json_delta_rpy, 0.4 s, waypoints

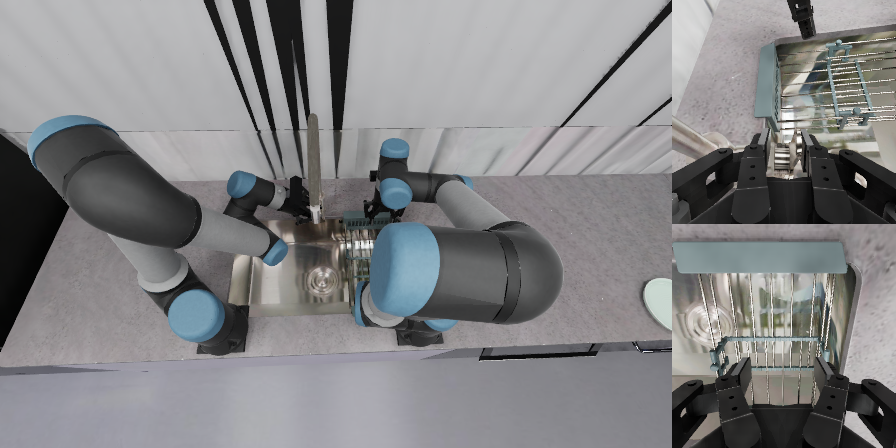R 317 -212 101, -21 0 -98, 0 -100 0, 57. L 349 7 122, 11 -70 -70, -99 1 -17, 25. Camera -162 -25 944, 49 -3 -87, -4 -100 2

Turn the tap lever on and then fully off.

{"right": {"position": {"x": 0.1, "y": 0.1, "z": 0.2}}, "left": {"position": {"x": 10.5, "y": 0.3, "z": 6.8}, "rotation": {"roll": -0.1, "pitch": 9.0, "yaw": 0.0}}}
